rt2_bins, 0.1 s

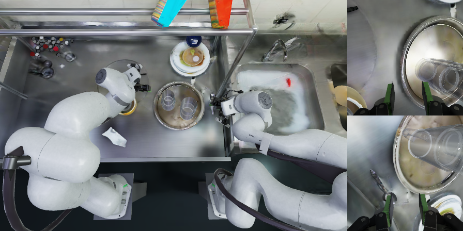R 431 -257 152, 28 39 -88, 30 83 47, 43. L 533 130 159, 25 -40 -88, -22 -91 35, 44. Camera 46 -38 1140, 32 1 -95, 0 -100 -1

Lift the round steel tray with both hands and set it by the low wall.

0 128 128 128 128 128 128 128 128 128 128 128 128 128 126
